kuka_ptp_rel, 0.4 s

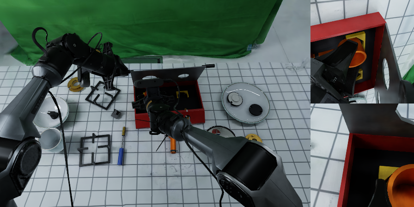R joints 44 134 -94 -69 20 86, 478 40 37, 72 14 -68, 19 -98 0, 48. L joints -9 119 -107 -27 58 -90, 497 127 158, 34 -47 -81, 94 9 34, 12. Camera 89 18 676, 49 1 -87, 1 -100 0

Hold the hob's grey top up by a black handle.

R: PTP_REL {A1 -0.20, A2 -0.05, A3 0.20, A4 -0.27, A5 -0.18, A6 0.01}
R: GRIP(4.4)
L: GRIP(0.0)
